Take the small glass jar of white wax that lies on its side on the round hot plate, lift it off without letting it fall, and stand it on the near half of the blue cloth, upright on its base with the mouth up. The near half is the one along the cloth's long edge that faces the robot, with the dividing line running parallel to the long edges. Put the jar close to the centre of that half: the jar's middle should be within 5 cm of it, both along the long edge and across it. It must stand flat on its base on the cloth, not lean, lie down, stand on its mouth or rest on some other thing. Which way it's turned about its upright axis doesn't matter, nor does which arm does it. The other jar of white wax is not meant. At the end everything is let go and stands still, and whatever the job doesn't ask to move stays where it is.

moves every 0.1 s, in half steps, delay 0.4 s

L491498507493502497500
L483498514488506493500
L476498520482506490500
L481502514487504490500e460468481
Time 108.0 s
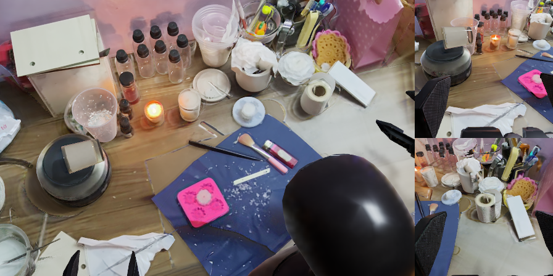C565 R586699362432530567572507570083e605705294 L466701298503527596600495498083e502707242

L479502513486500492500e463464480
L480498515486500492500
L476494520483498493500
L475498518481498489500
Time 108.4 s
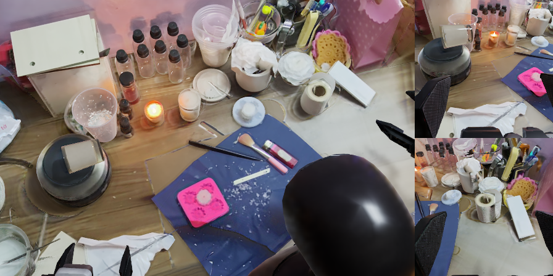C565 R586699362432530567572507570083e605705294 L463700301507533594600493495083e496704242

L477498512484498491500
L477500514490494493500
L473498517495490496500
L472496520497490497500
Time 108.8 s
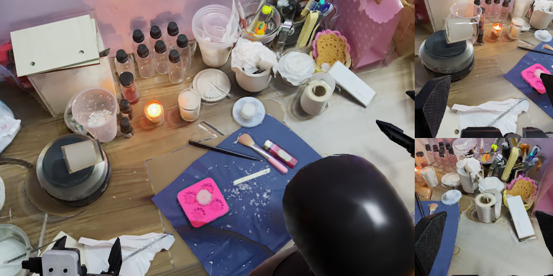C565 R586699362432530567572507570083e605705294 L459700304510543590599488495083e488698241

L470498520495488496500
L470498520495488496500
L470498520497488497500
L469498517496488498500
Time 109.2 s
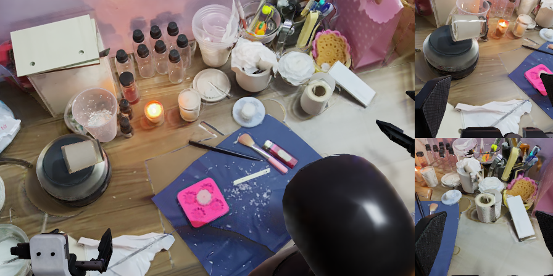C565 R586699362432530567572507570083e605705294 L455700307509548588599484498083e482695243

L475498513496490498500
L476498516499490497500
L474498519501488498500
L471498522503488499500
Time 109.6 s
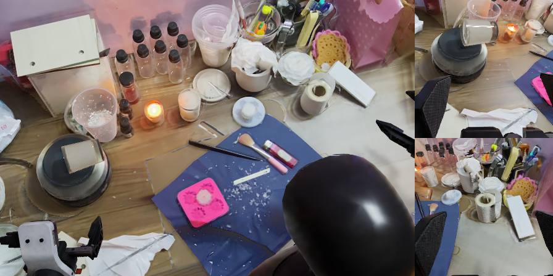C565 R586699362432530567572507570083e605705294 L451700311506549587598481504083e478694247

L471498522503488499500
L471498522503486499500
L471498522503486499500
L473500523501486498500
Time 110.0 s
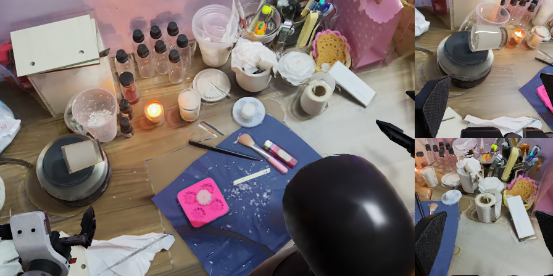C565 R586699362432530567572507570083e605705294 L448700315502549587597479509083e476693251

L473500521502488496500
L473500521502488496500
L473500523501486498500
L472500525501486498500
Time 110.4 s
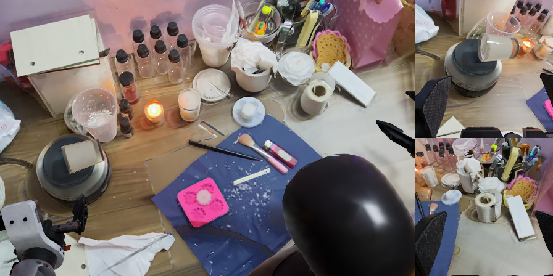C565 R586699362432530567572507570083e605705294 L444700319497547588596477515083e475694255

L473500523501486498500e492494518
L473500523501486498500e492494518
L477496527503488497500
L475492528504486500500
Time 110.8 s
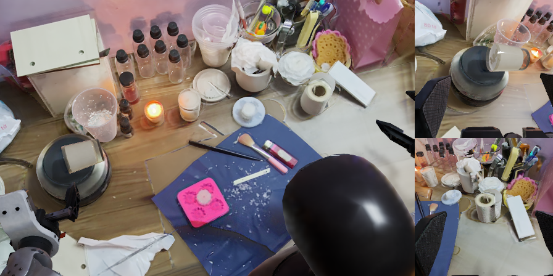C565 R586699362432530567572507570083e605705294 L440700324492546588594474522083e473694260

L482496516503490499500
L482496516500490500500
L480496522503488499500
L477494527503484499500
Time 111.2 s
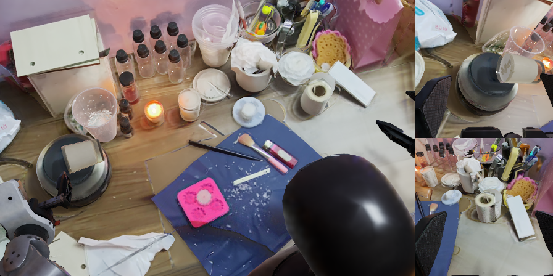C565 R586699362432530567572507570083e605705294 L436701327486547587592473529083e472694264

L476498527503482499500
L474496526503482499500
L477498523503484499500
L479496524503482499500
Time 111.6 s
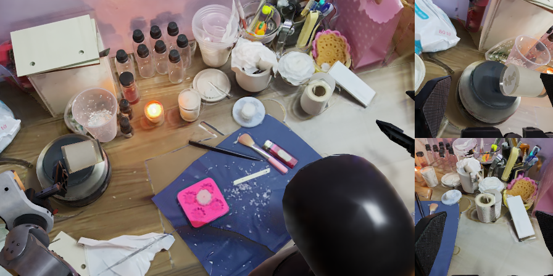C565 R586699362432530567572507570083e605705294 L433701331482546587589470534083e472694268

L479494528503480499500
L478492530503478497500
L476494527503476497500
L482494516503484499500
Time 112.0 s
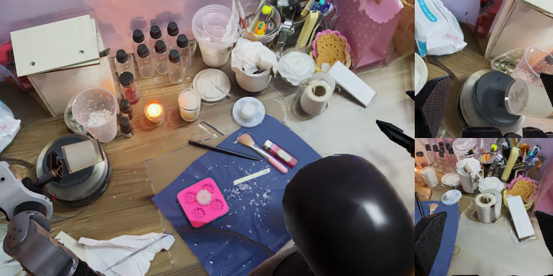C565 R586699362432530567572507570083e605705294 L429703336474546585584467544083e473695275

L484490517502480501500
L485486524503472499500
L487484529503470499500
L486486522500466496500e521492548
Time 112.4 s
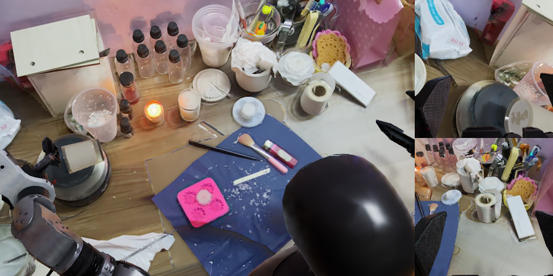C565 R586699362432530567572507570083e605705294 L427703341466546582577464552083e474695281

L486486518497460492500e523486553
L495484522496460485500
L500484520493462482500
L504490511488464477500
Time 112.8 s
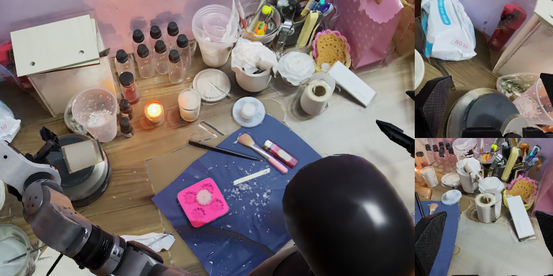C565 R586699362432530567572507570083e605705294 L424705345454548575566462565083e478696290

L512492507484466476500
L519490506484470471500
L523490503483474469500
L529492499485476465500
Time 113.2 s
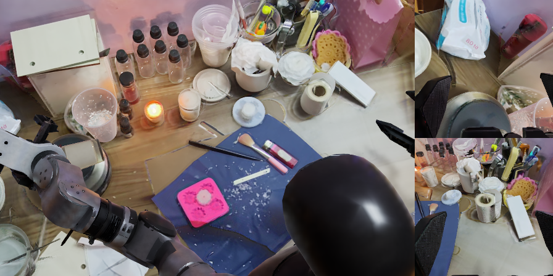C565 R586699362432530567572507570083e605705294 L424704348443556560543459580083e483691300

L533494499486478466500
L533492499488478467500
L531490498489480469500
L524488499492486479500
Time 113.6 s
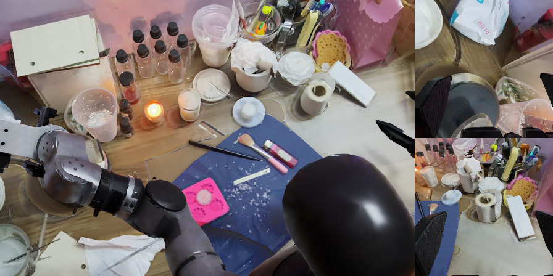C565 R586699362432530567572507570083e605705294 L427704348447573543519460590083e486681309

L519488497494488484500
L518484499496490485500
L518482503497490486500
L515482504497490488500
